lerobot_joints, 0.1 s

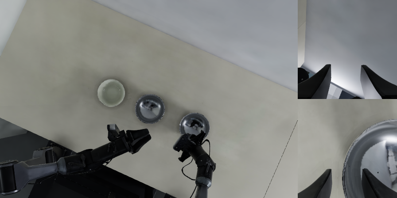R joints 3 101 -47 36 35 -106, 315 -219 60, 21 33 -92, 96 -23 14, 38. L joints -57 80 -46 -30 -31 -98, 280 -32 339, 74 -67 -4, 38 37 85, 38. Camera 373 -3 1327, 3 1 -100, 42 -91 0
{"right_j1.pos": 2.9, "right_j2.pos": 100.6, "right_j3.pos": -46.8, "right_j4.pos": 36.3, "right_j5.pos": 34.6, "right_j6.pos": -106.1, "right_grip.pos": 38, "left_j1.pos": -56.7, "left_j2.pos": 80.0, "left_j3.pos": -45.9, "left_j4.pos": -29.6, "left_j5.pos": -30.8, "left_j6.pos": -97.8, "left_grip.pos": 38}

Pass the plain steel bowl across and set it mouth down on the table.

{"right_j1.pos": 3.8, "right_j2.pos": 101.5, "right_j3.pos": -46.6, "right_j4.pos": 37.4, "right_j5.pos": 33.6, "right_j6.pos": -107.1, "right_grip.pos": 0, "left_j1.pos": -56.7, "left_j2.pos": 80.0, "left_j3.pos": -45.9, "left_j4.pos": -29.6, "left_j5.pos": -30.8, "left_j6.pos": -97.8, "left_grip.pos": 39}
